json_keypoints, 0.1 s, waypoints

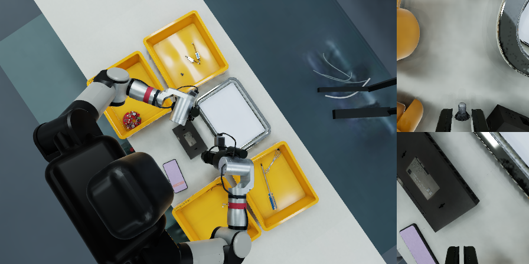R 287 -93 95, -26 30 -92, 66 -64 -39, 0. L 302 153 38, -1 7 -100, 41 -91 -7, 14. Camera 287 -6 1221, 2 3 -100, 83 -56 0
{"right": {"points": [317.9, -129.2, 205.2, 280.6, -86.6, 98.9, 293.8, -99.4, 91.0]}, "left": {"points": [303.3, 144.7, 157.6, 309.2, 138.0, 36.7, 295.3, 169.0, 39.1]}}

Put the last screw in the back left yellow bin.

{"right": {"points": [317.3, -128.9, 205.8, 279.9, -86.4, 99.5, 293.1, -99.2, 91.6]}, "left": {"points": [313.5, 161.6, 197.6, 317.6, 160.9, 77.3, 309.4, 179.1, 78.6]}}
